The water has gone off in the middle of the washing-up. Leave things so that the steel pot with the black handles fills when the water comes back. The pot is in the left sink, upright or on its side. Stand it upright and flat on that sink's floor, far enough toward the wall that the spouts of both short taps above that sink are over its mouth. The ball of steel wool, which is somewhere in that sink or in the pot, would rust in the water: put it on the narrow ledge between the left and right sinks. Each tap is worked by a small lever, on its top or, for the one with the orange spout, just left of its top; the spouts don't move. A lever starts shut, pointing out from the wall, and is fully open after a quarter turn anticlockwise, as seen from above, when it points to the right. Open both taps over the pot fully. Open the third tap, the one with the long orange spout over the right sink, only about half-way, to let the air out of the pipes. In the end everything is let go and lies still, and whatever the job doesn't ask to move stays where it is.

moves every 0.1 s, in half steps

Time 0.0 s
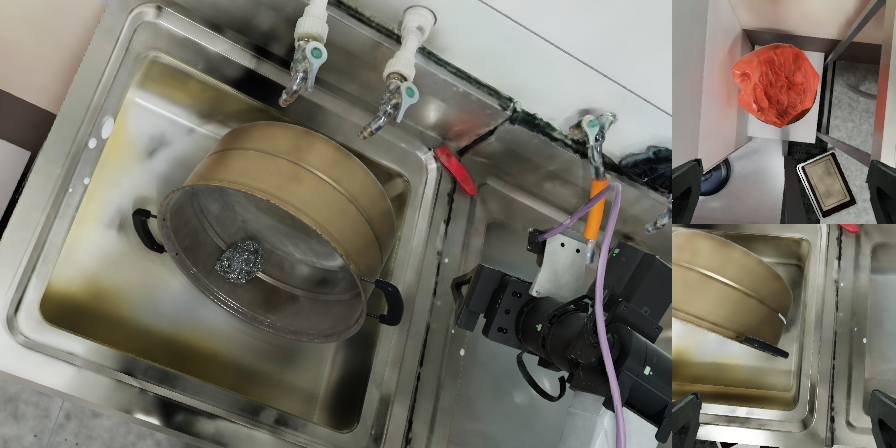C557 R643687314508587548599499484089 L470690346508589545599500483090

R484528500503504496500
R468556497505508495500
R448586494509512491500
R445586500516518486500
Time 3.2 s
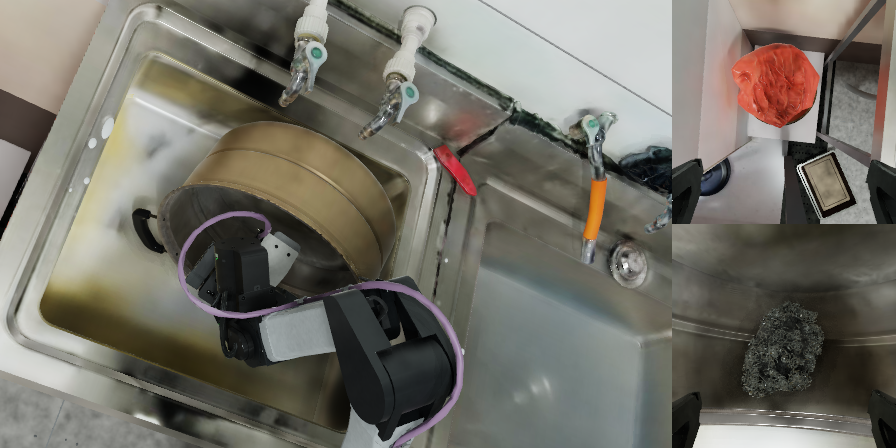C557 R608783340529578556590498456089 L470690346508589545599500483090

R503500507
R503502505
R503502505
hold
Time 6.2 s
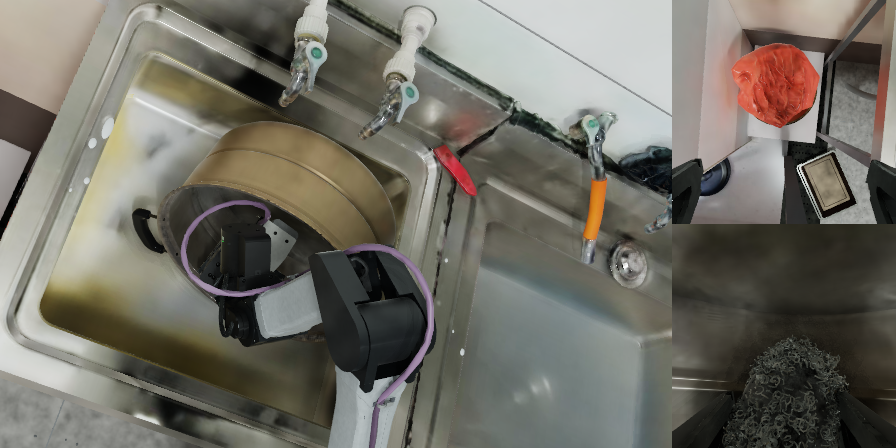C557 R613795349530577556589499454052 L470690346508589545599500483090

R500500498500500500492
R500500498500500500492
R500500498500500500492
R500500500500500500492
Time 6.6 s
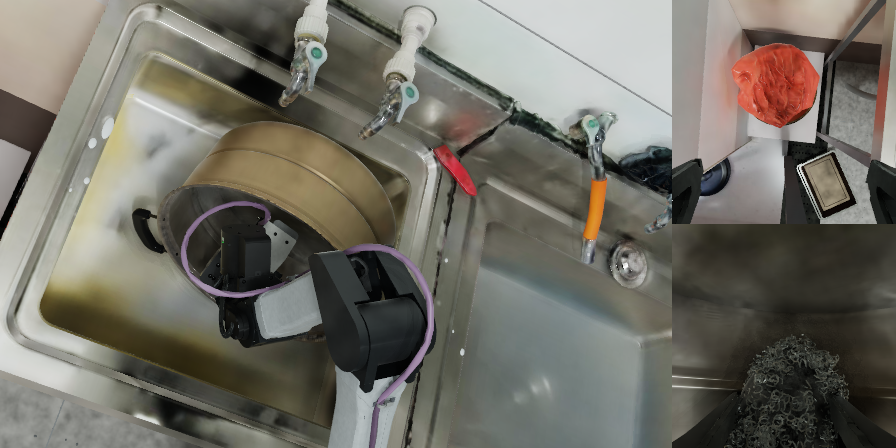C557 R613795349530577556589499454042 L470690346508589545599500483090

R500500500500500500492
R500500500500500500492
R500500500500500500492
R500500500500500500495
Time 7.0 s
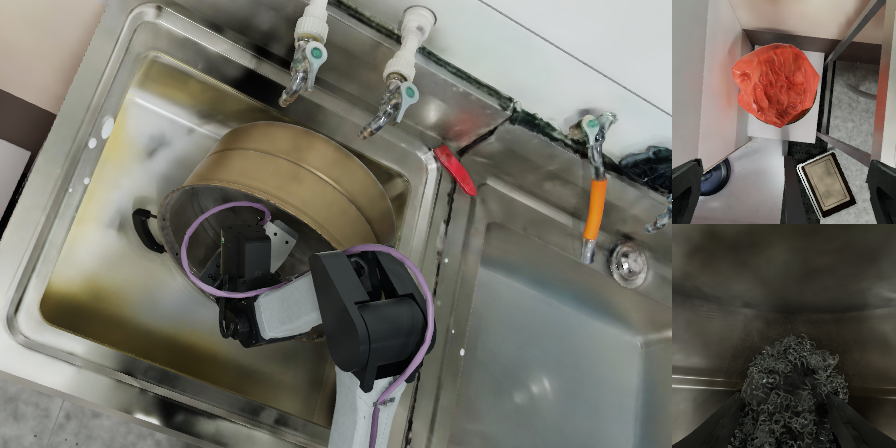C557 R613795349530577556589499454040 L470690346508589545599500483090

R500500500500500500495
R500500500500500500506
hold
hold
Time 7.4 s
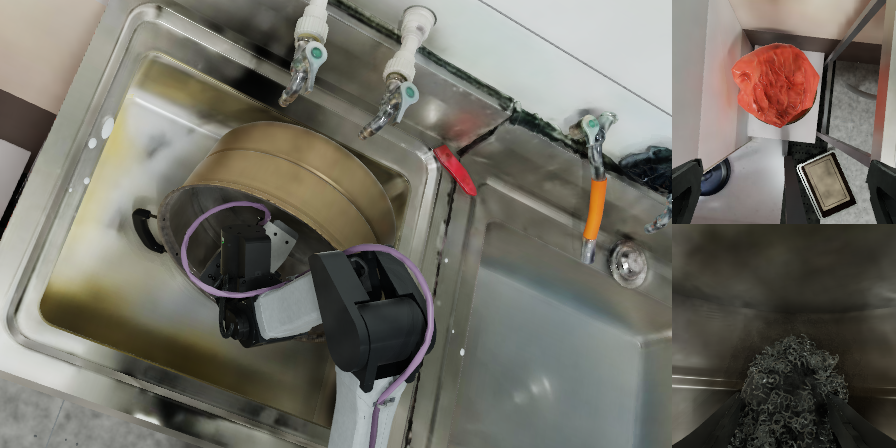C557 R613795349530577556589499454040 L470690346508589545599500483090

hold
R491476480
R482450463
R477424440
R475404437
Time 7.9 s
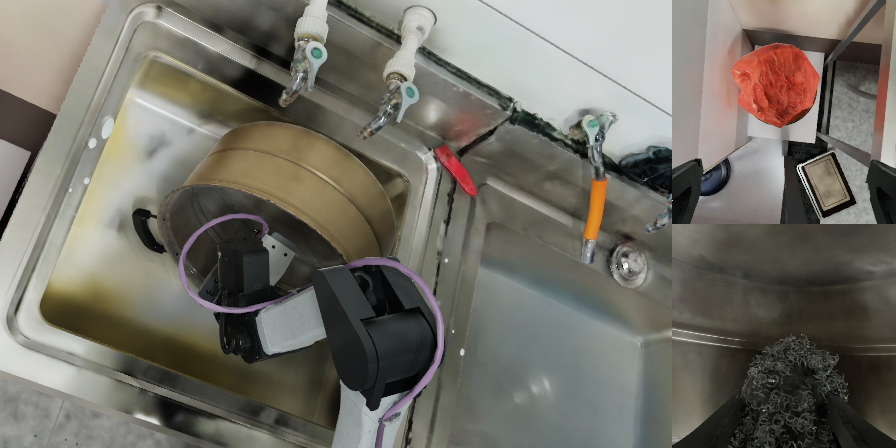C557 R610789341528579555590498457040 L470690346508589545599500483090

R501404427506506499500
R526416411503510496500
R553428393499510494500
R564432387499510492500
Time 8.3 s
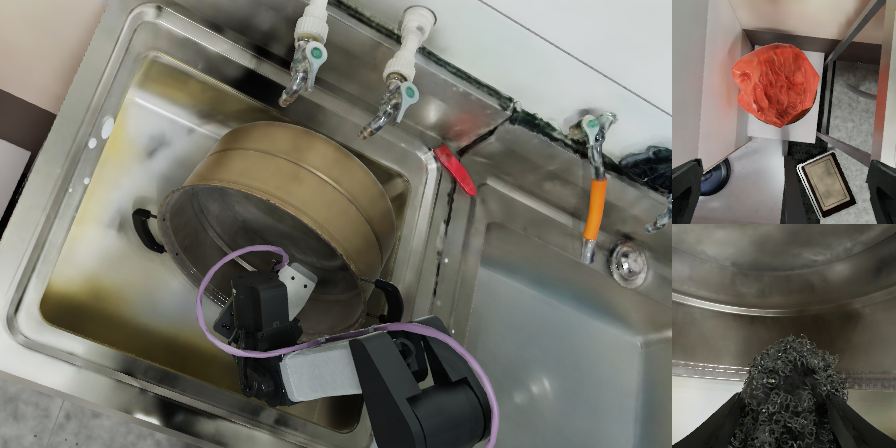C557 R613776326528578555590498457040 L470690346508589545599500483090

R559440408501508492500
R551450431501506492500
R556454442499506492500
R563454433497504491500
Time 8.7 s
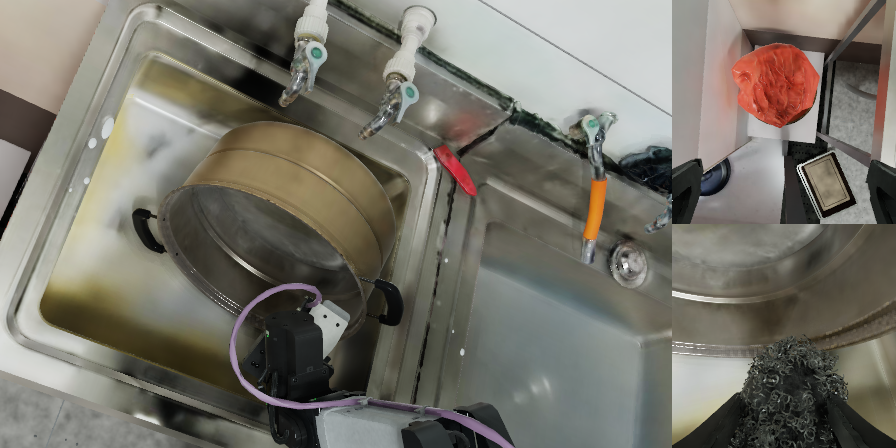C557 R621768314531577556589498454040 L470690346508589545599500483090

R565456435497504493500
R560462442495500493500
R559468448489496494500
R561470449487494494500
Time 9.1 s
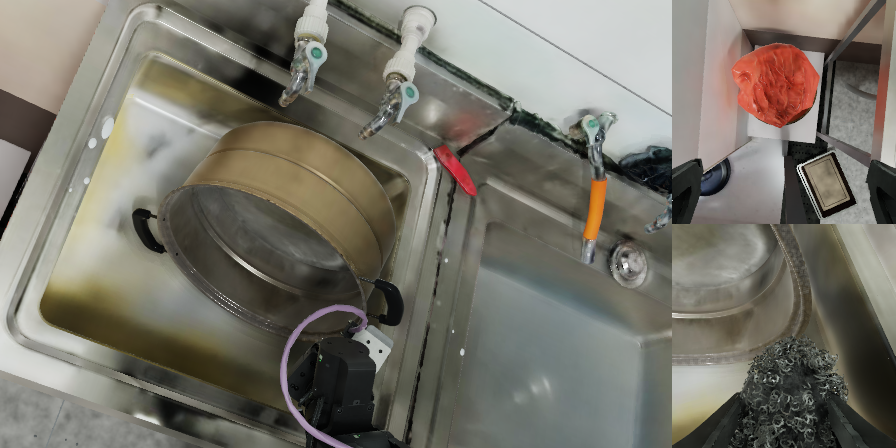C557 R630760308534574557587499450040 L470690346508589545599500483090

R559474459486492496500
R552482468486488498500
R547490481484486500500
R547482497490484502500
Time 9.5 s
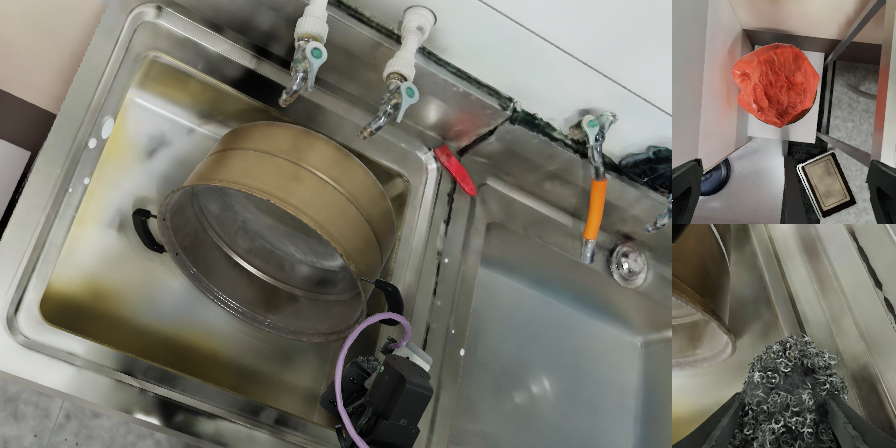C557 R642756302537576554585496447040 L470690346508589545599500483090

R555466521496484501500
R567452541504484503500
R561456548506482501500
R554460553508482501500
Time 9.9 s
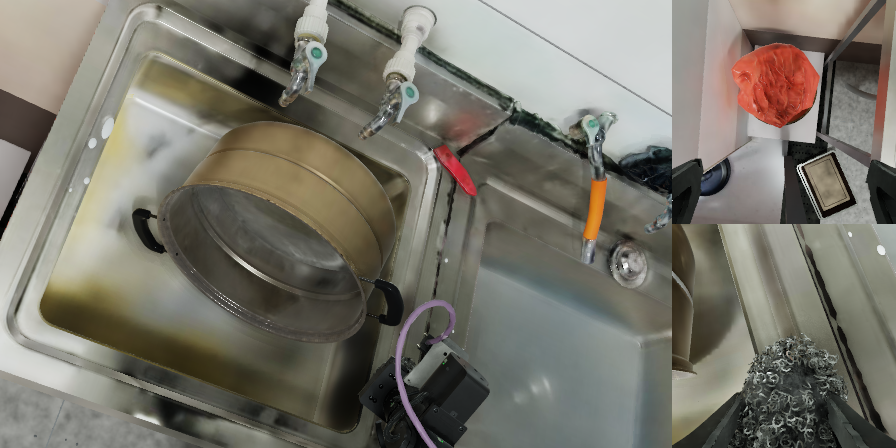C557 R655754302534580549585496447040 L470690346508589545599500483090

R559460562510482500500
R576452573514484498500
R578456571516488499500
R566462567516488499500
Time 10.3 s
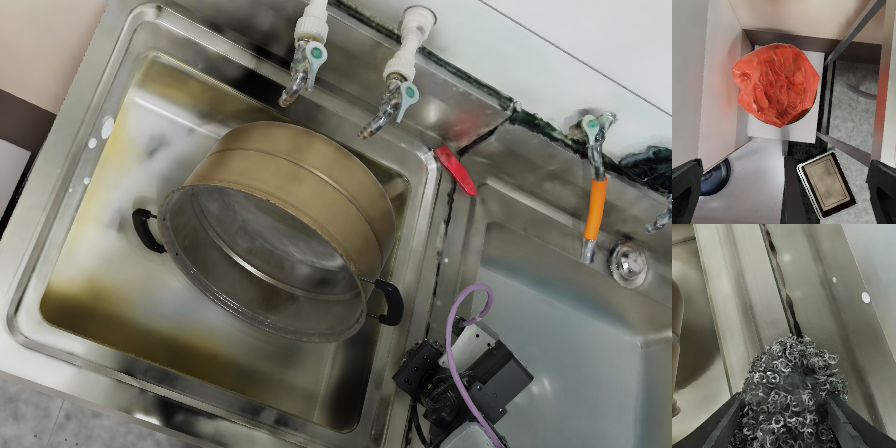C557 R664752309531581550587498450040 L470690346508589545599500483090

R546480556514488498500
R537494546512490498500
R523510534510492498500
R518518527511494496500
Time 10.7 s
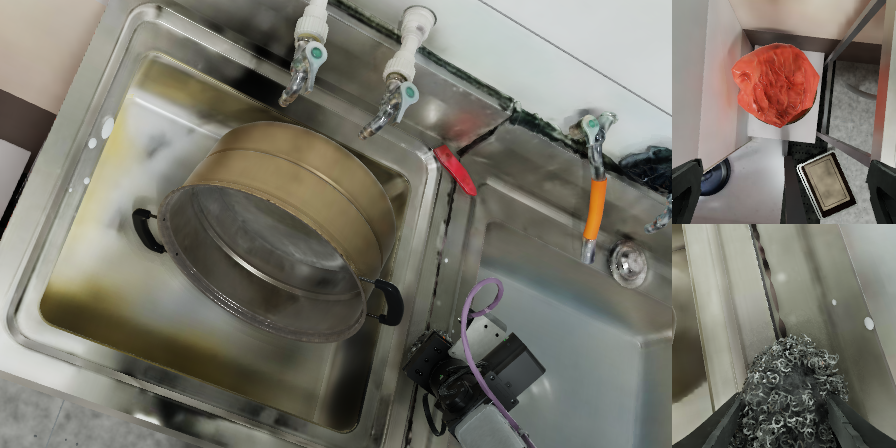C557 R670755313527581552588501453040 L470690346508589545599500483090

R514514525511496494500
R509516520511498494500
R508506515511498496500
R508494515511498496500
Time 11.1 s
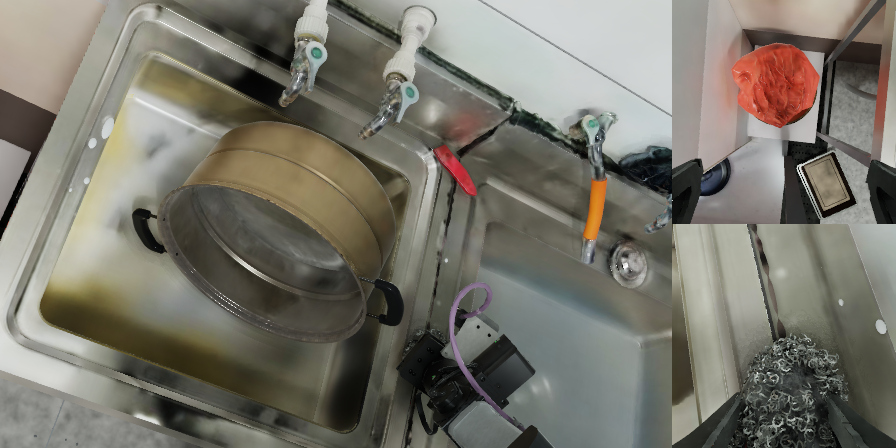C557 R670759314528580554589500453040 L470690346508589545599500483090

R508488515509498495500
R504488511507498497500
R501492508
R501494506
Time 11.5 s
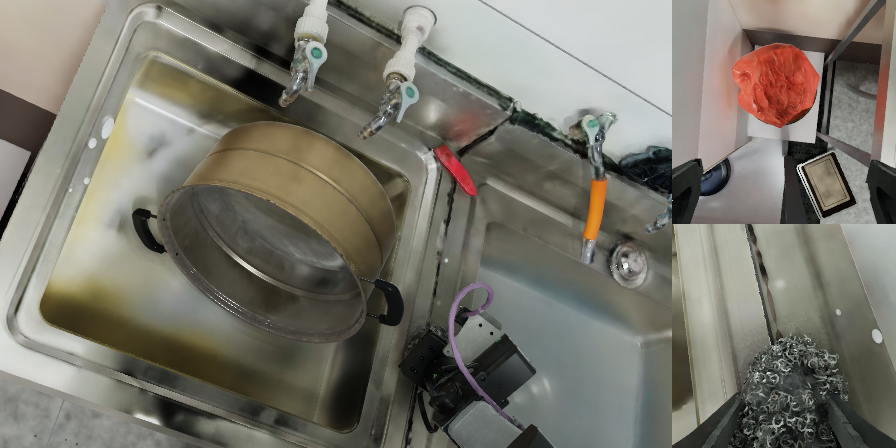C557 R671758315529578555589500453040 L470690346508589545599500483090

R501494506
R499496504
R500496502
hold
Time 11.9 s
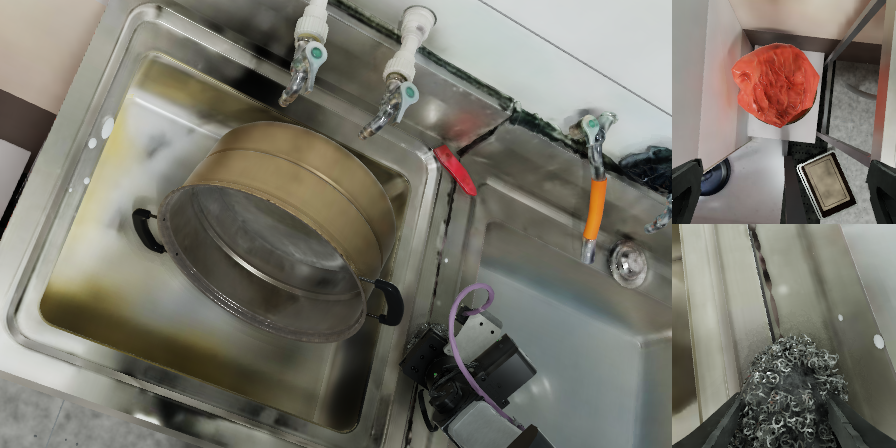C557 R671758316529577556589500454040 L470690346508589545599500483090

hold
hold
R500498500500500500532
R500498500500500500532
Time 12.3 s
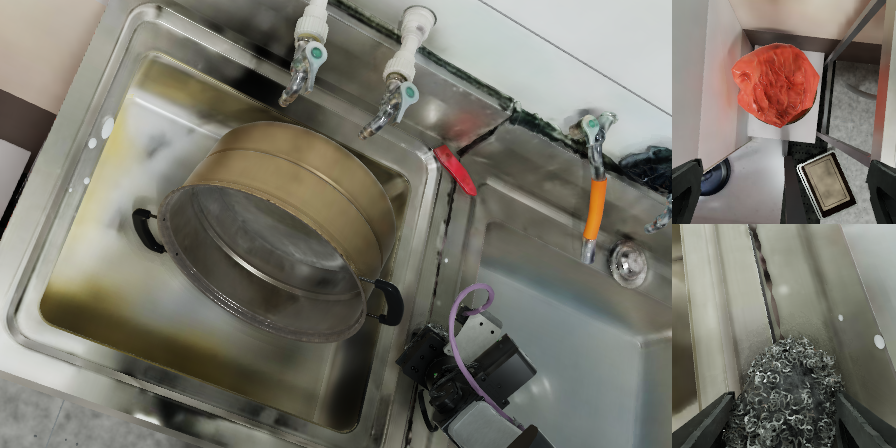C557 R671758316529577557589501454052 L470690346508589545599500483090

R500498500500500500519
hold
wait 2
R495468491
R493436481
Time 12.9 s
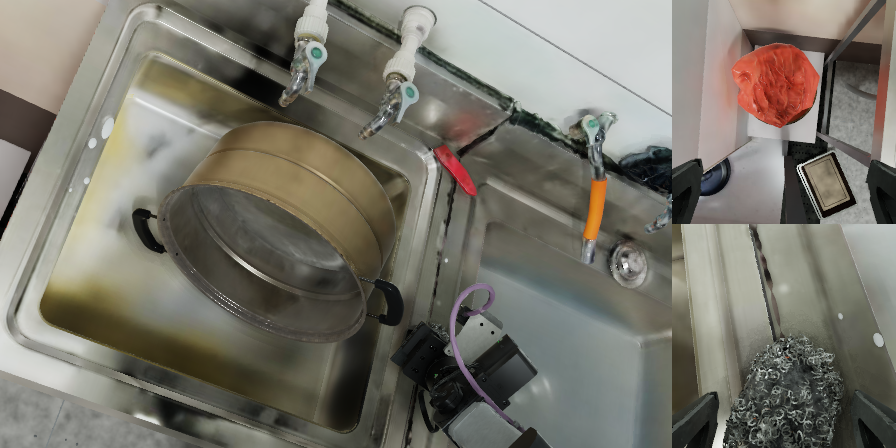C557 R671756315529577557589500454071 L470690346508589545599500483090

R480410471501498492500
R469402467498494486500
R446422459494488475500
R432440453487486464500
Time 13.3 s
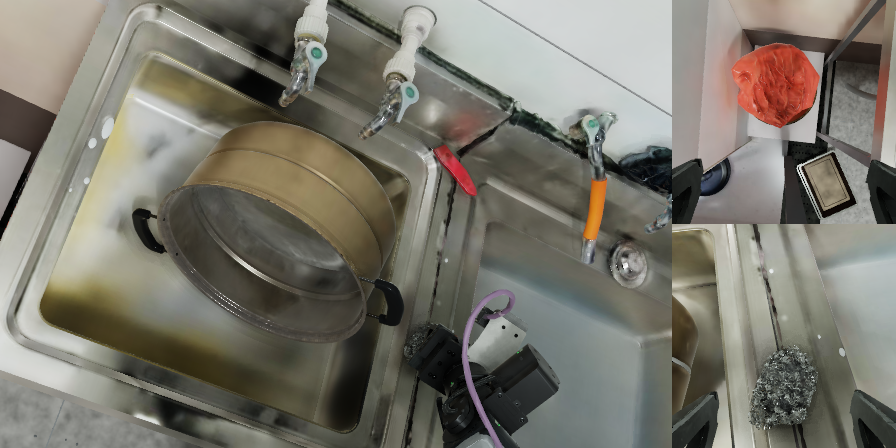C557 R666737312536569563590492458071 L470690346508589545599500483090

R428464454486486459500
R438478454484490459500
R459490461483496465500
R475496468485500469500
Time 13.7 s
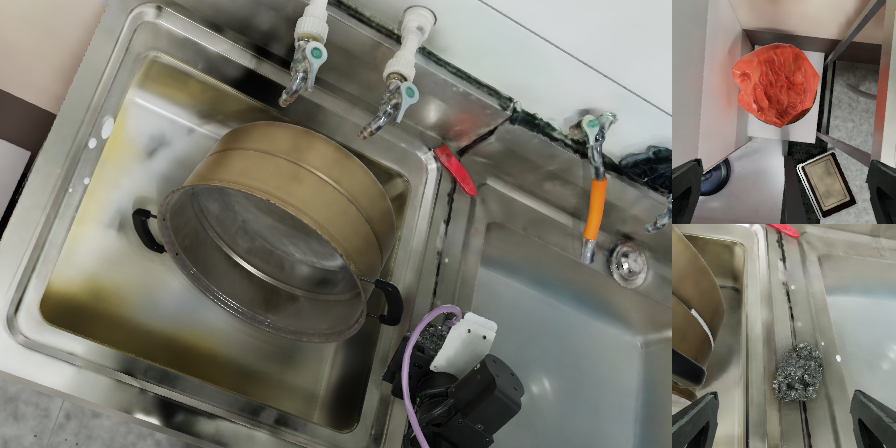C557 R654730309542561567591473468071 L470690346508589545599500483090

R473494476485500465500
R465490480488496460500
R468488487492498460479
R482490487493502465479
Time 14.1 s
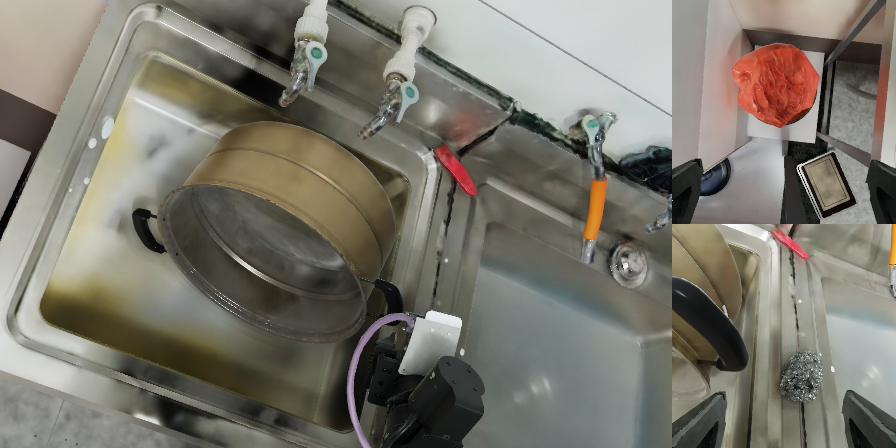C557 R646727308546554571587457476056 L470690346508589545599500483090

R487492494496506463488
R480494499494504459500
R479490505498502461500
R488484510504506464500
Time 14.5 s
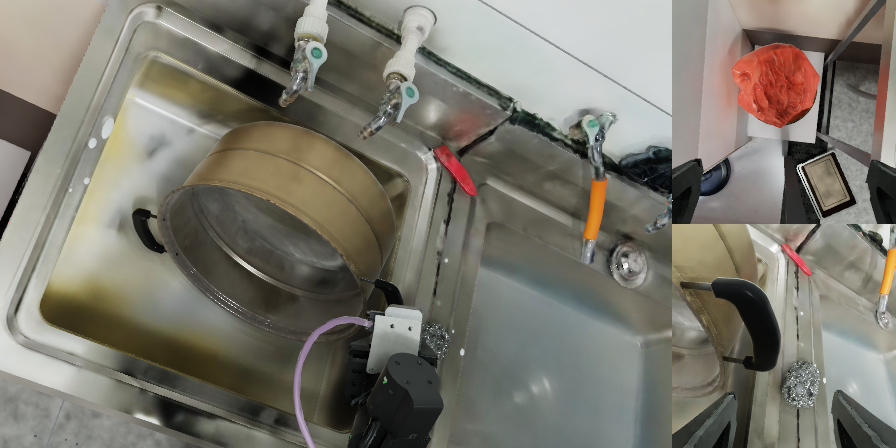C557 R639727309549549572581443484050 L470690346508589545599500483090

R489486519506506462500
R482488526508504461500
R475488529510500461500
R477482529512500463500
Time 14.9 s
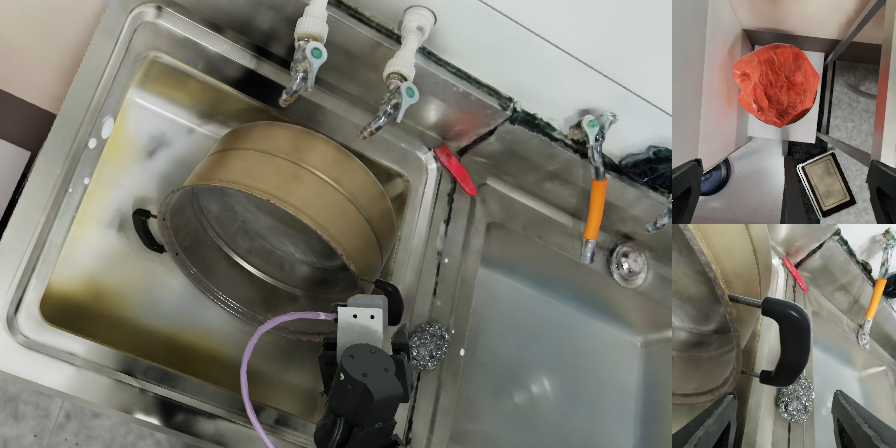C557 R633729313553540575569428490050 L470690346508589545599500483090

R472476534516500464500
R465474541518498462500
R464476539518498464500
R468472534519498469500
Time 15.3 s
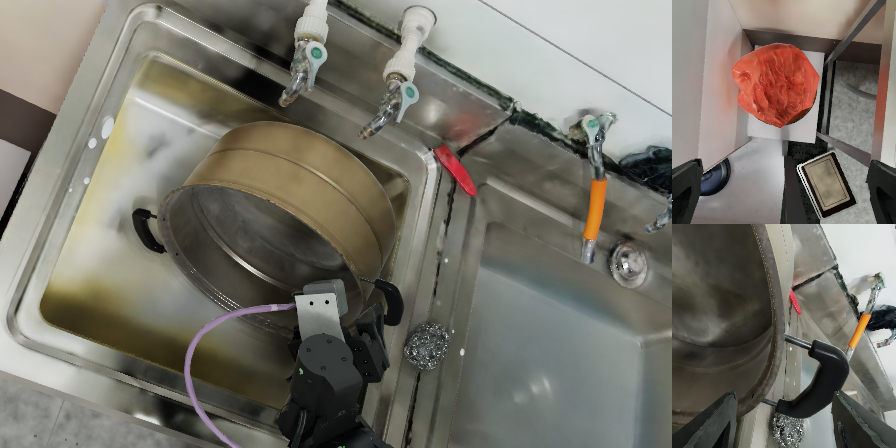C557 R626732319554530578553416496050 L470690346508589545599500483090

R457466540522494465500
R444464548524490461500
R445470544522492463500
R456464534523494471500
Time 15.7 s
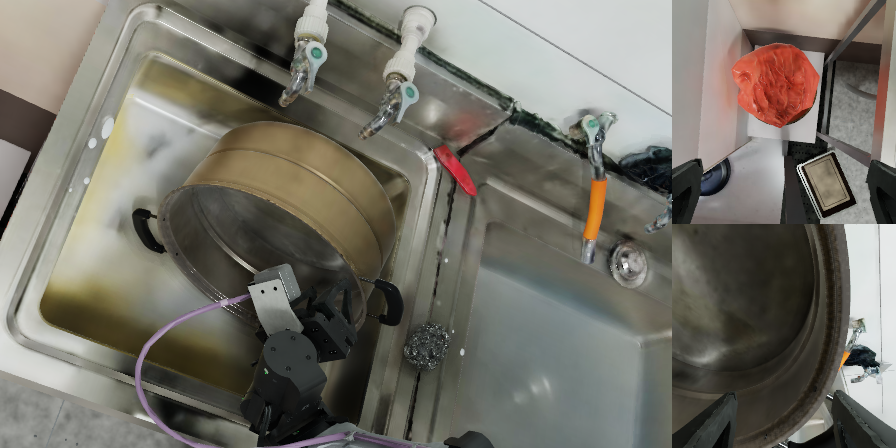C557 R618735325552520583535406501050 L470690346508589545599500483090

R479446519528500488500
R492448511525504498500
R499462504518506503500
R500478500512506502500
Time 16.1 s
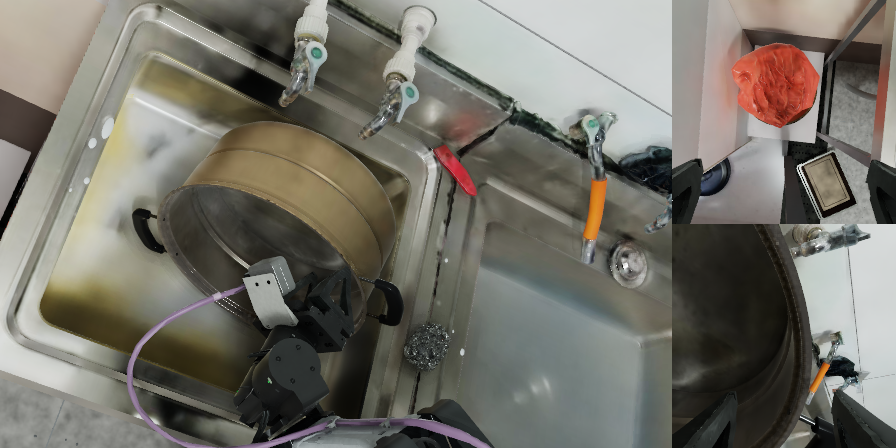C557 R616729327551509586530405493050 L470690346508589545599500483090

R500488500508506503500
R500492500506506503500
R500496500
hold
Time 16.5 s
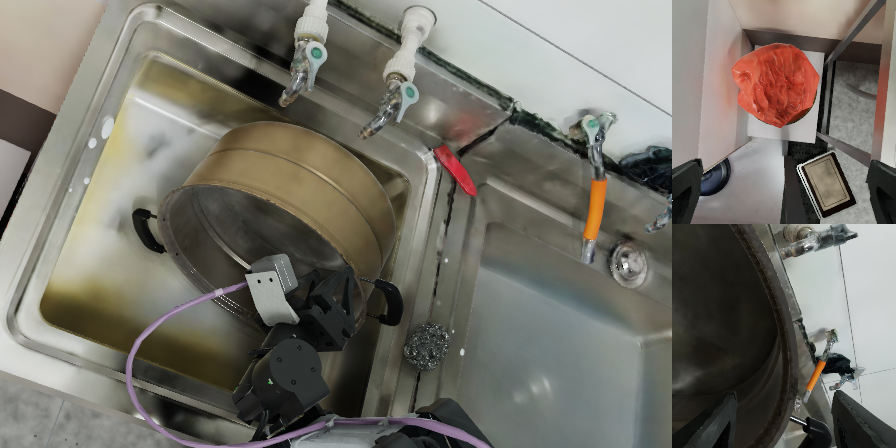C557 R616728327552507585530405489050 L470690346508589545599500483090

hold
hold
hold
hold
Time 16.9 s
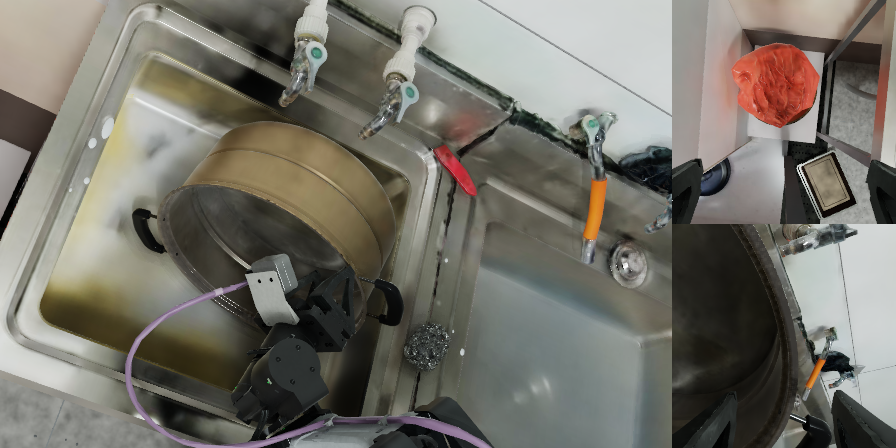C557 R616728327553507584530405489050 L470690346508589545599500483090

R503500521499494496500
R508502542498490490500
R514500555498490490500
R517496559499490492500
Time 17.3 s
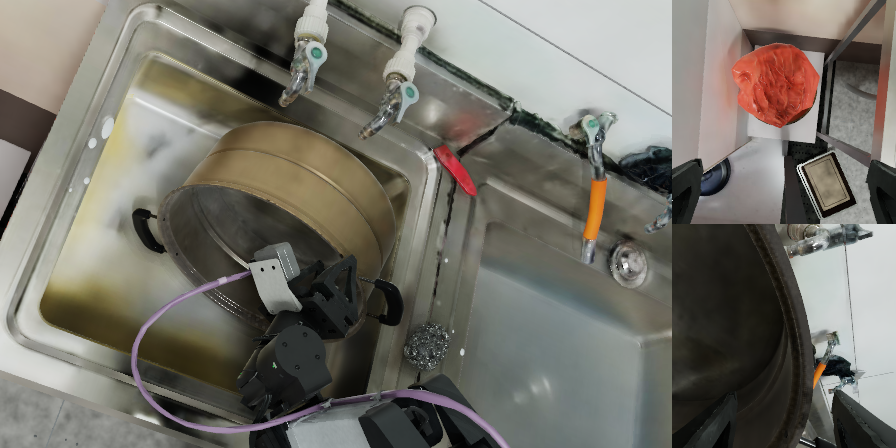C557 R618729331553507584528404491050 L470690346508589545599500483090

R512490552501488494500
R511494548501488496500
R508498540499490496500
R509500536499492496500
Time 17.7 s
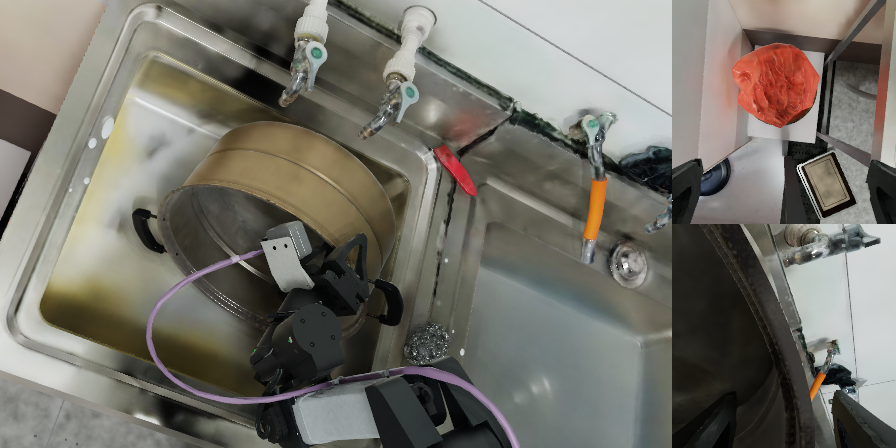C557 R621729339552506585527404490050 L470690346508589545599500483090

R502500525498492498500
R500500514498494498500
R497500506498494498460
R499500504498496498460
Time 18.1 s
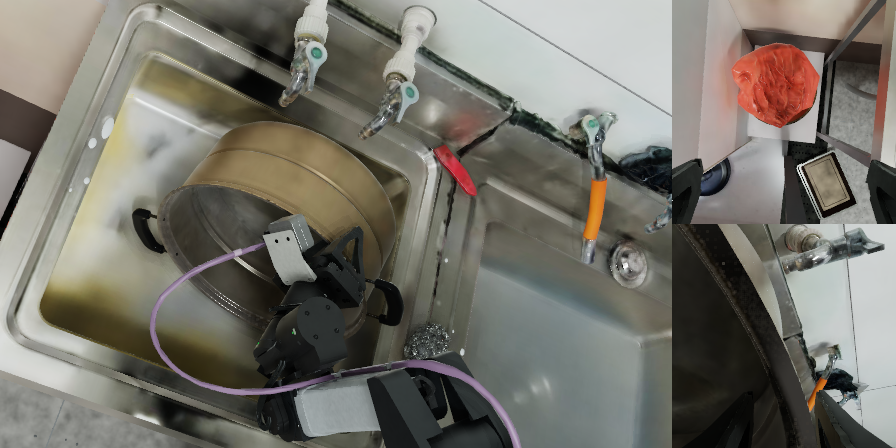C557 R622729341551506586528404490032 L470690346508589545599500483090

R499500504499496496468
R499502504496496497485
R499502504496496497485
R500504502496496497485
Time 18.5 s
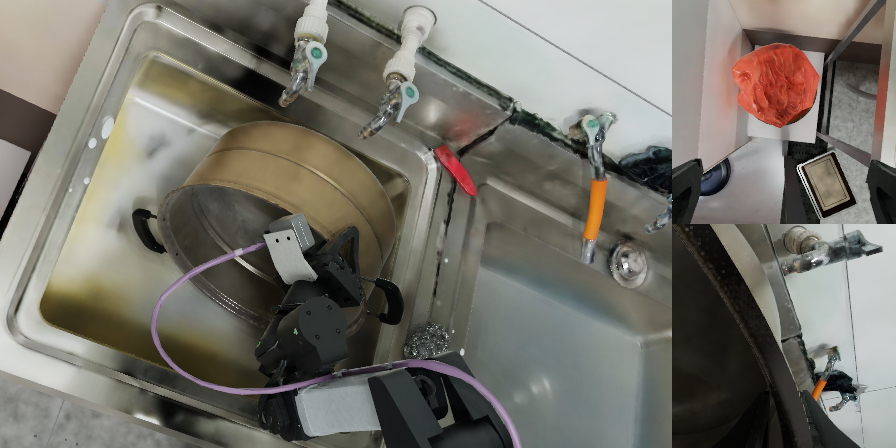C557 R622728341550505586527404490015 L470690346508589545599500483090

hold
hold
R498504500
R498504498
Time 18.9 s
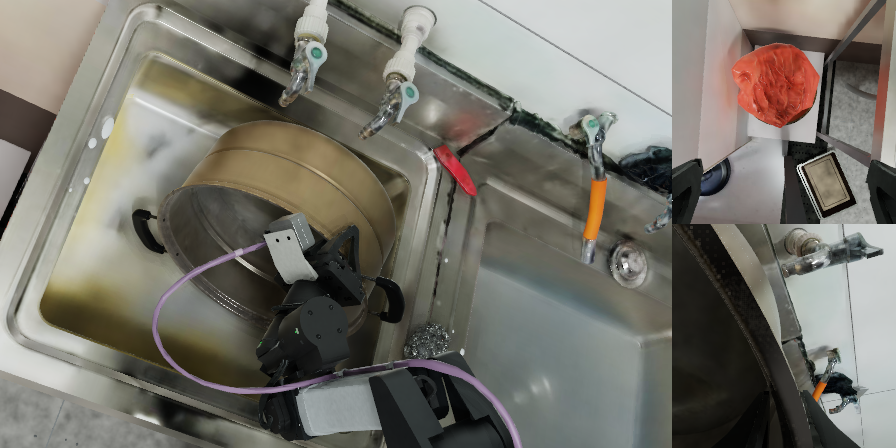C557 R622728342549505587527404491015 L470690346508589545599500483090

hold
R498504498
R498504498
R498504498
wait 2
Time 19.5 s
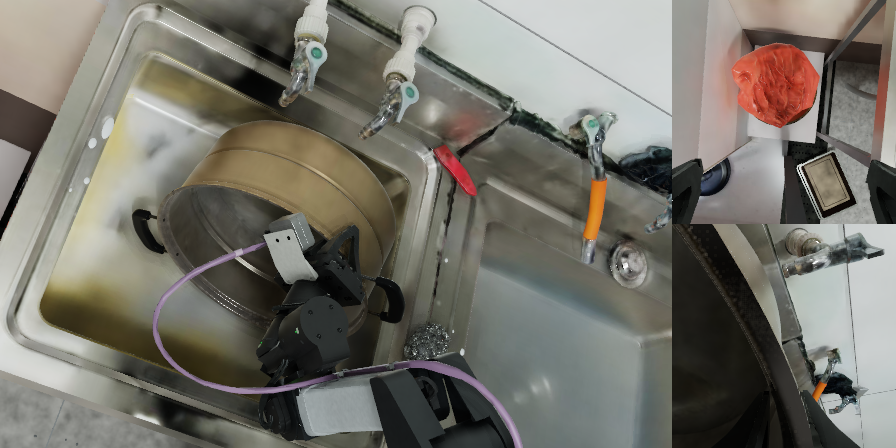C557 R622728342549506587527404491015 L470690346508589545599500483090

hold
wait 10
R503498509491508505490
R501496518484516510490
R502494525480520513490
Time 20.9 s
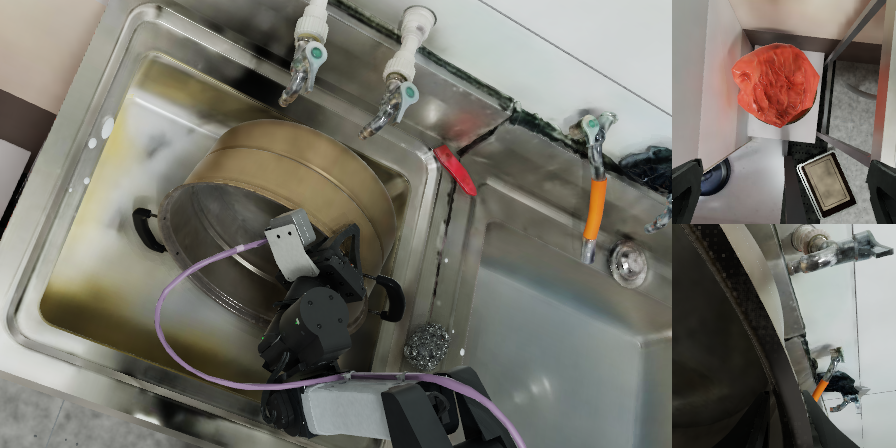C557 R622728343551511585527404496014 L470690346508589545599500483090

R502492525481520517490
R505492521481522519490
R507492519480524523490
R509492518484524524490
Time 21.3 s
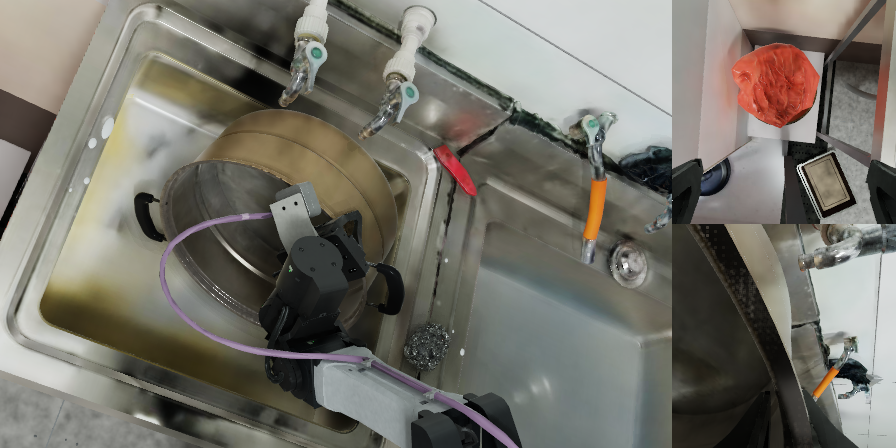C557 R622727346558523578531405505014 L470690346508589545599500483090

R510492512486522524490
R515496506486522524490
R517498505482522527490
R518500503482520527490
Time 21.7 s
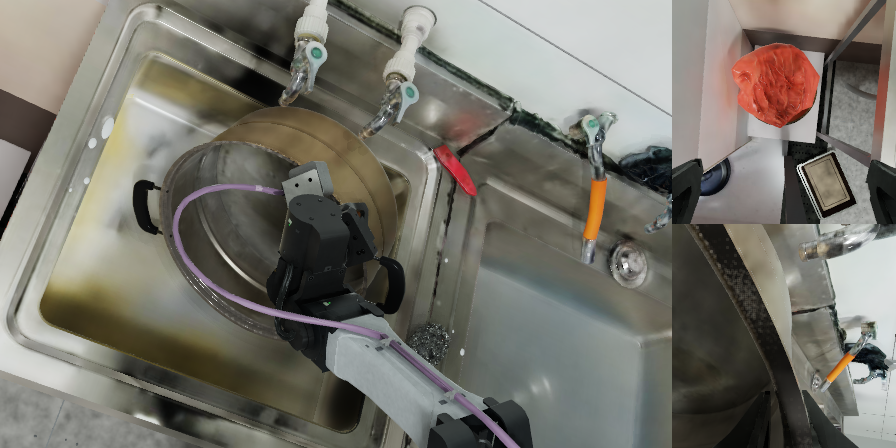C557 R625726349563537568542410510014 L470690346508589545599500483090

R516504500484520526490
R519508497484520528490
R521512497484522528490
R522516499484522528490
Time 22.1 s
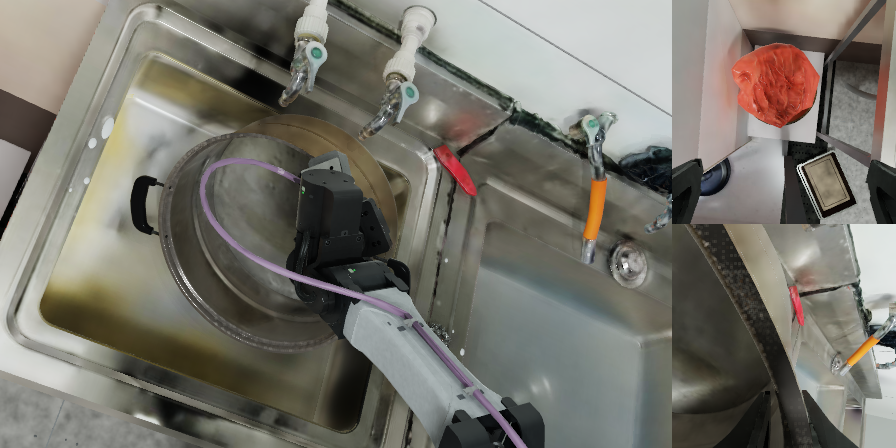C557 R628727348565551557553416514014 L470690346508589545599500483090

R521518497484520526490
R521522495484520528490
R522526491481520531490
R520530491481518531490
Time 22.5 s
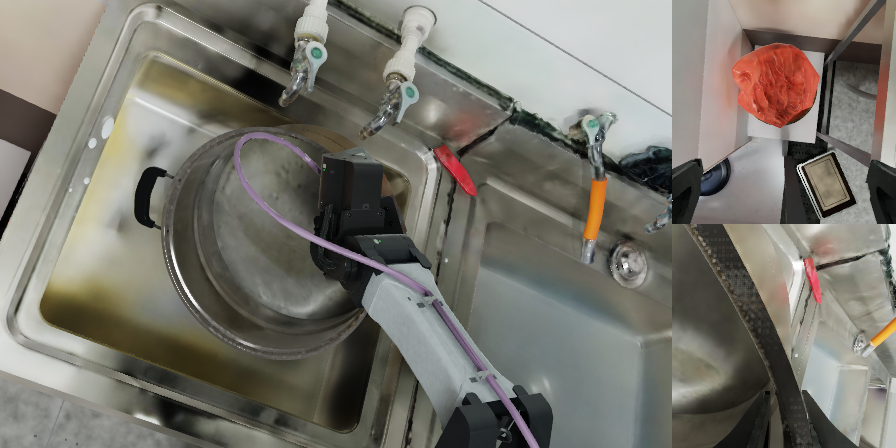C557 R633729348564561547562423514014 L470690346508589545599500483090

R516532490483516530490
R516536490483516530490
R516540490483516532490
R515542492483516532490
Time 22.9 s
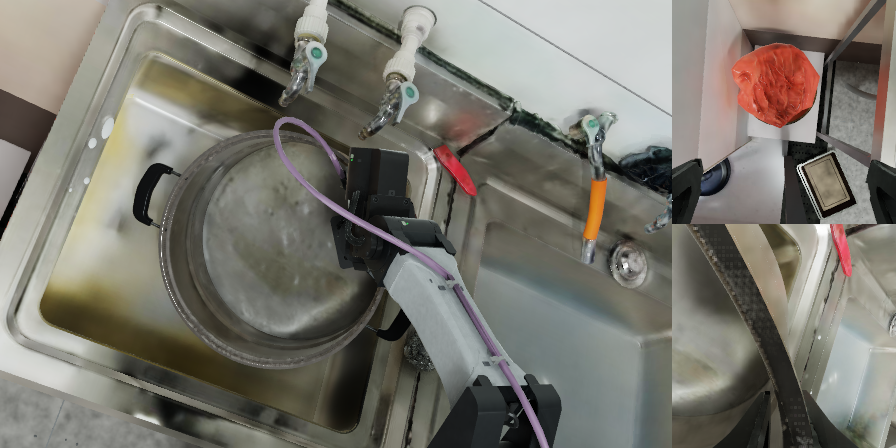C557 R639734345557575533576436514014 L470690346508589545599500483090

R513542494485516530490
R513544496487516528490
R513550496487516530490
R509556495487514532490
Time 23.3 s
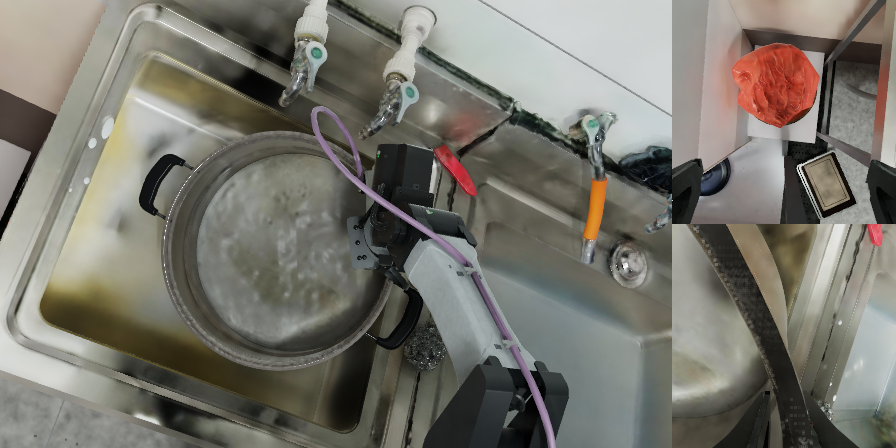C557 R644739343550583523584447510014 L470690346508589545599500483090

R505558497487514532490
R500560500487512532490
R502558502489512533490
R507556509491514529490
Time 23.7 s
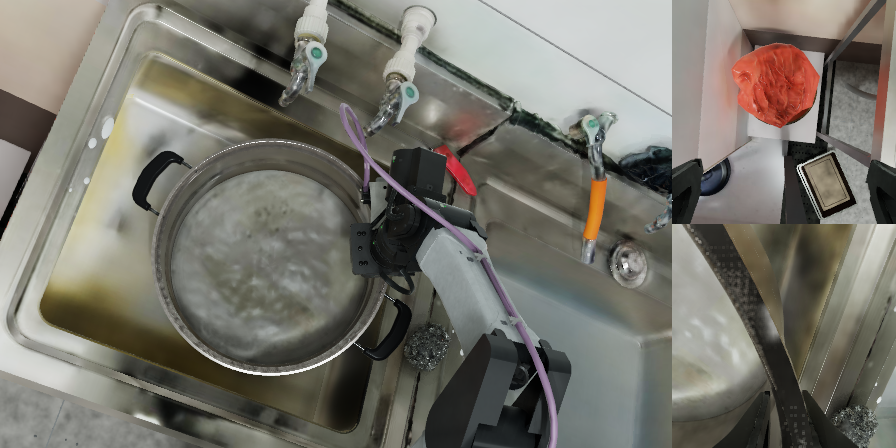C557 R645750341535593511593464507014 L470690346508589545599500483090

R512550516494514527490
R512540526497514522490
R513532534501512518490
R509532544503514519490
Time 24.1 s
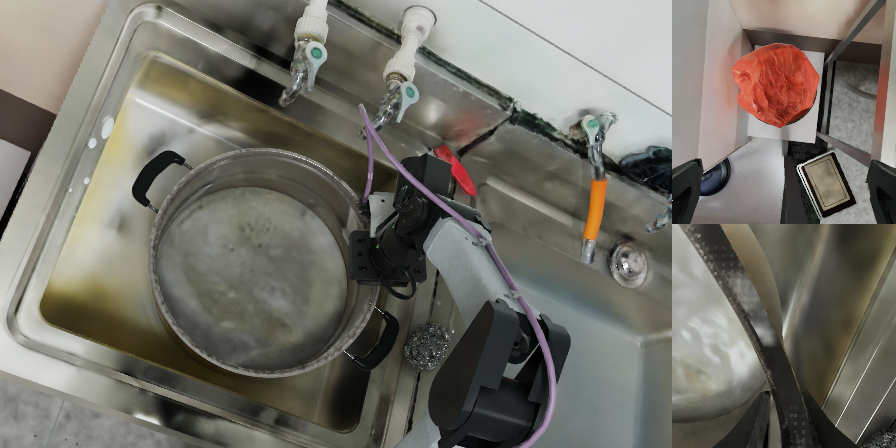C557 R646758338522598501598478504014 L470690346508589545599500483090

R510538550505516521490
R508524550508512515490
R506520556512514514490
R505512559513512510490
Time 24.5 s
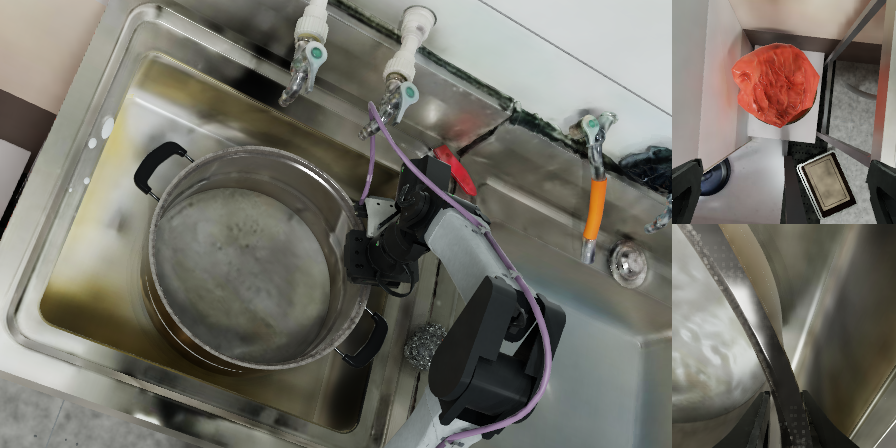C557 R645767340509599495600491500014 L470690346508589545599500483090

R508510564515512508490
R509508560513514506490
R509504556514514504490
R512500554512512502490
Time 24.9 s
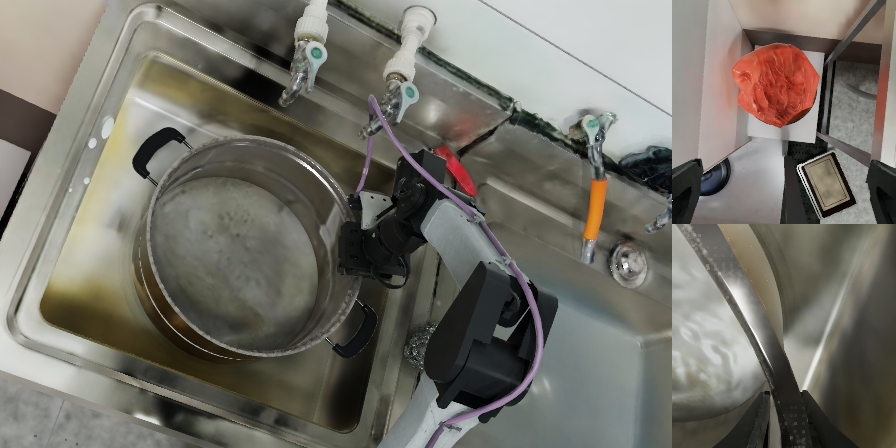C557 R644771343503600495600497498014 L470690346508589545599500483090

R512498551512514502490
R513498547510514502490
R513498545510514502490
R514500543510514502490
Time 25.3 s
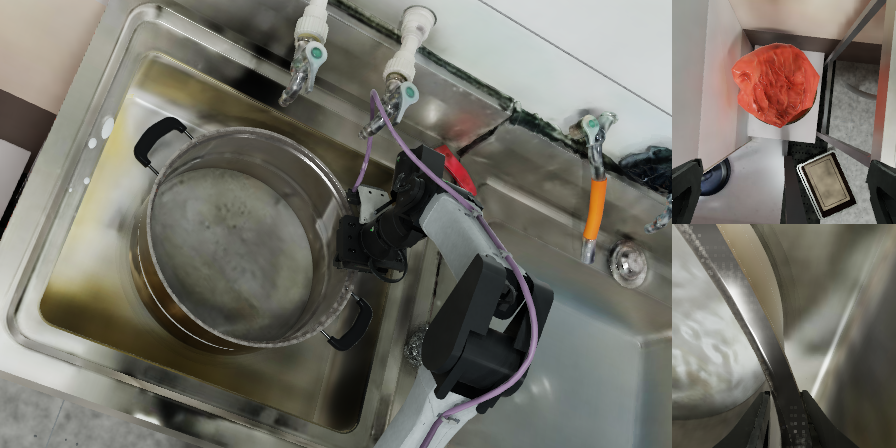C557 R643773346499600495600501497014 L470690346508589545599500483090

R514496539510512500490
R515496537510512498490
R515496535510512498490
R515496535510512498490
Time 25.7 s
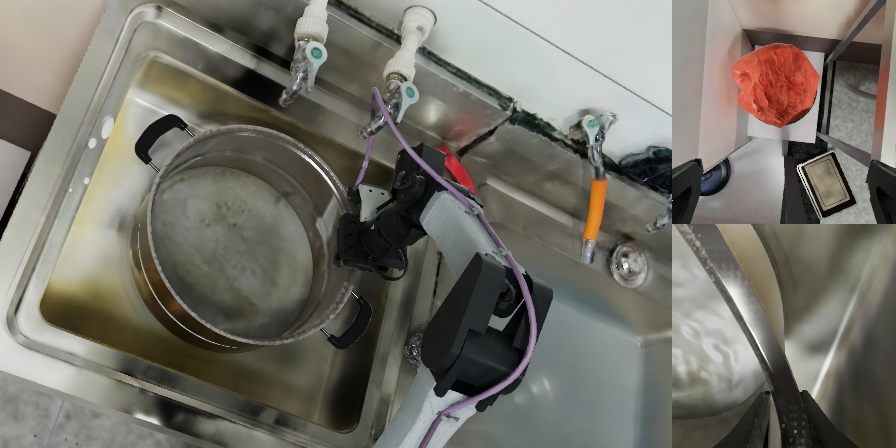C557 R643773347499600494600501497014 L470690346508589545599500483090

R515496535510512498490
R515496533510512498490
R514496528509510497490
R512496524509508497490
